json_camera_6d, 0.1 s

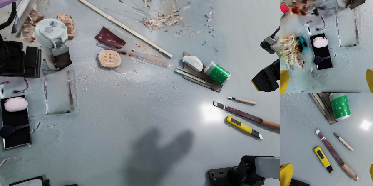R 382 -57 637, -22 16 96, 82 -51 27, 92. L -283 -56 448, -31 13 94, 95 4 30, 92. Camera 697, 23 -46 -86
{"right": {"position": [0.382, -0.057, 0.637], "rotation": [-0.529, -0.848, 0.018, 0.819, -0.505, 0.273], "gripper": 0.092}, "left": {"position": [-0.283, -0.056, 0.448], "rotation": [-0.005, -0.990, 0.139, 0.952, 0.037, 0.304], "gripper": 0.092}}

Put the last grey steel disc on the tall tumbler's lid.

{"right": {"position": [0.382, -0.057, 0.637], "rotation": [-0.530, -0.848, 0.017, 0.818, -0.507, 0.272], "gripper": 0.093}, "left": {"position": [-0.282, -0.056, 0.446], "rotation": [-0.004, -0.991, 0.136, 0.950, 0.039, 0.311], "gripper": 0.093}}
